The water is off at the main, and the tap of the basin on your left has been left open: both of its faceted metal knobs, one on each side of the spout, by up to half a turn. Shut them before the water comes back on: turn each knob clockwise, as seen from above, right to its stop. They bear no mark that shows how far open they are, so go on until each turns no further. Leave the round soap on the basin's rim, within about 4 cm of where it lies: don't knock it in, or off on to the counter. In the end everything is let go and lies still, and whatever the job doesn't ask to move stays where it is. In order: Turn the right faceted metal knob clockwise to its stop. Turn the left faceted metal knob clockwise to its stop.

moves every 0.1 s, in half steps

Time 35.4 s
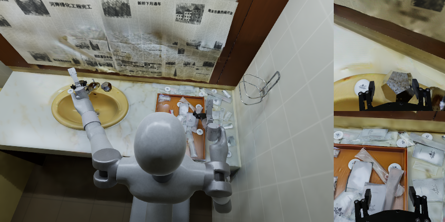C562 R562772393493561579600503507072e578759266 L344779451455555570586506551071e411733335

L492510466484498493500
L488504469486498493500
L495496474488498495500
L501484482492498498500
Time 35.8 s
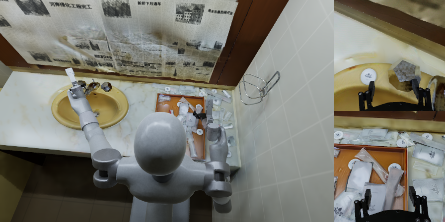C562 R562772393493561579600503507072e578759266 L344779445457564564586506551071e410734333

L505476486
L501476484
L499490488
L498496496
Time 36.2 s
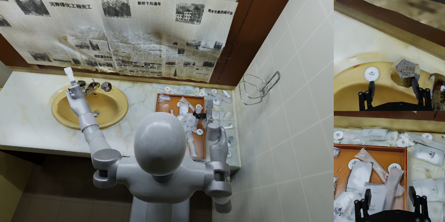C562 R562772393493561579600503507072e578759266 L344776443457564564586507551071e410736331

hold
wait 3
L507500528504500502500
L517502555508500504500
L519510563510500505500
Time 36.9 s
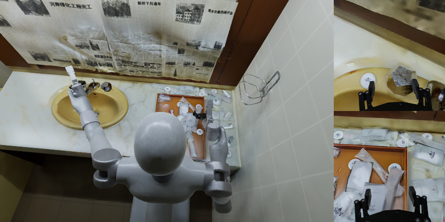C562 R562772393493561579600503507072e578759266 L345776449455560566585507552071e411732335

L509516558513500509500
L499522528506502506500
L496524504
L481518485
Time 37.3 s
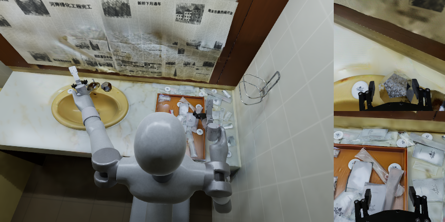C562 R562772393493561579600503507072e578759266 L344780454454556569585507552071e411727340

L477512477
L485510475498498498500
L490510470492496498500
L492510468490498499500
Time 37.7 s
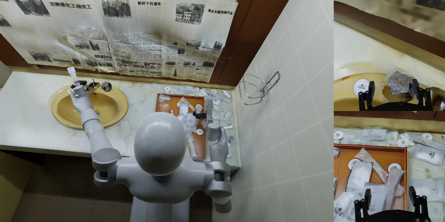C562 R562772393493561579600503507072e578759266 L344780451456557569586505551071e411730337

L492510470490498499500
L490506470490498497500
L490500468490498497500
L495492472490496499500
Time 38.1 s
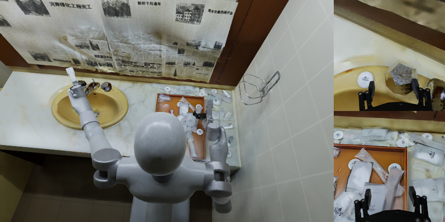C562 R562772393493561579600503507072e578759266 L344780446457563565586506551071e410733334

L503486480494498498500
L507476488
L501480484
L499488490
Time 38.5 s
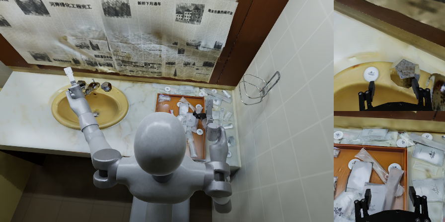C562 R562772393493561579600503507072e578759266 L344776443457564564586506551071e409736331

L498496496
hold
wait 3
L513470481
L526440463
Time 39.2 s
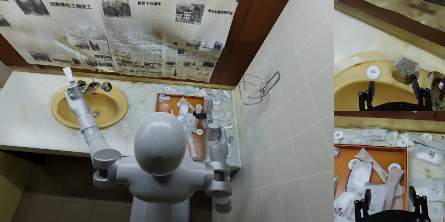C562 R562772393493561579600503507072e578759266 L345771440457565563586506551071e409738329

L534428456
L536432456
L526446467
L519460475
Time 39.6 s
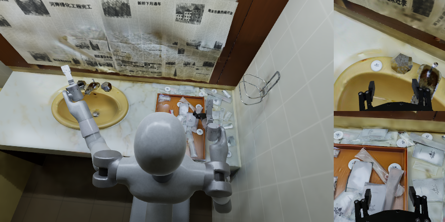C562 R562772393493561579600503507072e578759266 L351758432457564564586506551071e411743324

L511482487
L506496498
L504504500
hold
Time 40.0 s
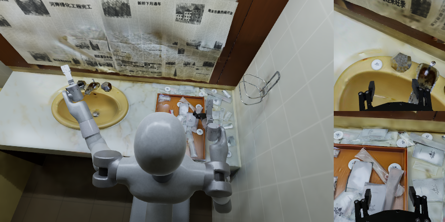C562 R562772393493561579600503507072e578759266 L352757431457564564586506551071e411744323

hold
hold
hold
hold
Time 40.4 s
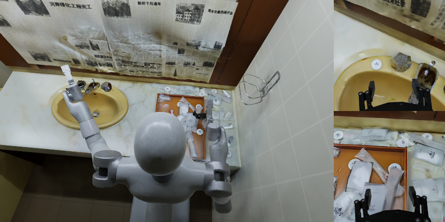C562 R562772393493561579600503507072e578759266 L352757431457564564586506551071e411744323

hold
hold
hold
hold
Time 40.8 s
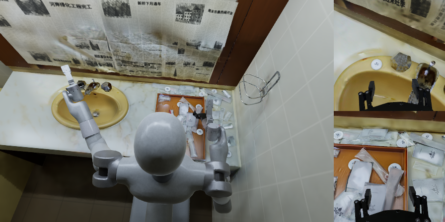C562 R562772393493561579600503507072e578759266 L352757431457564564586506551071e411744323

hold
hold
hold
hold
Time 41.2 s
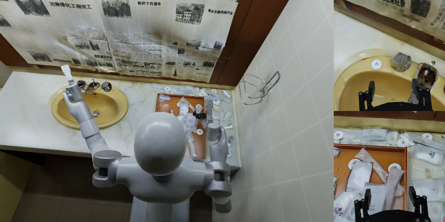C562 R562772393493561579600503507072e578759266 L352757431457564564586506551071e411744323

done
